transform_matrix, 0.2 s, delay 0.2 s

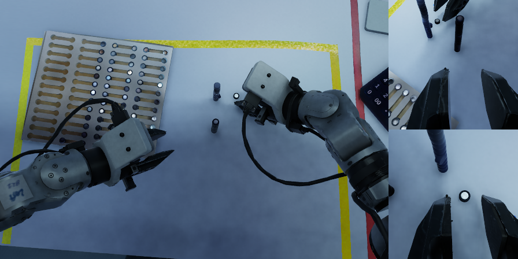R 342 -65 22, 32 66 -68, 89 -45 -1, 25. L 244 64 102, 38 -73 -57, -89 -46 1, 25. Camera 155 -1 689, 19 3 -98, 3 -100 -3
right matrix: 0.316 0.894 0.319 0.342 0.605 -0.449 0.658 -0.065 0.731 -0.015 -0.682 0.022; gripper: 0.025
left matrix: 0.270 -0.886 0.376 0.244 -0.504 -0.463 -0.729 0.064 0.820 0.008 -0.572 0.102; gripper: 0.025

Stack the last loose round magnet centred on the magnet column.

right matrix: 0.313 0.895 0.318 0.346 0.612 -0.446 0.653 -0.059 0.726 -0.010 -0.687 0.012
left matrix: 0.270 -0.887 0.375 0.243 -0.505 -0.462 -0.730 0.064 0.820 0.008 -0.572 0.102
